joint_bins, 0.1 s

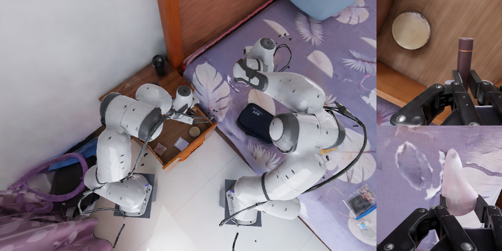R joints -18 25 22 -108 -5 138 -46, 665 -253 169, 13 10 -99, -77 64 -3, 44. L joints -20 33 -6 -128 10 160 -23, 472 62 -33, 0 0 -100, 22 98 0, 19. Camera 10 18 1163, 31 1 -95, 7 -100 1

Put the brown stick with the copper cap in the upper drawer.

128 128 128 128 128 128 128 12 124 136 131 131 126 133 121 0
